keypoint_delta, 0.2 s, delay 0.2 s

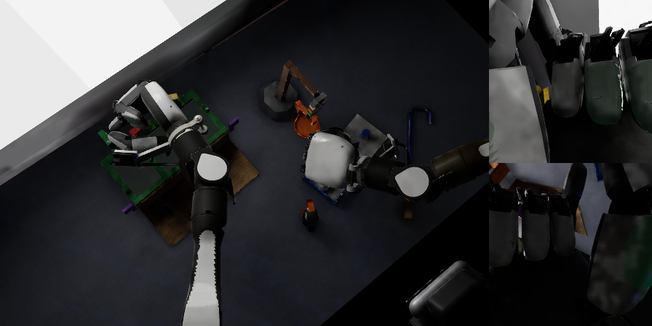R 183 1146 266, 2 100 -3, 92 -3 -39, 23, tips 29 97 69, 32 48 74, 19 75 5, 35 73 -7, 50 72 -24. L -241 1063 304, -66 75 -7, -16 -6 98, 0, tips 39 -91 63, 36 -65 64, 19 -76 8, 34 -74 -5, 46 -74 -24. Camera 1218, 0 97 22, 100 0 0

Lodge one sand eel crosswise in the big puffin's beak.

R505511482496497502482501495t500501500i500499500 L500500500t500500500
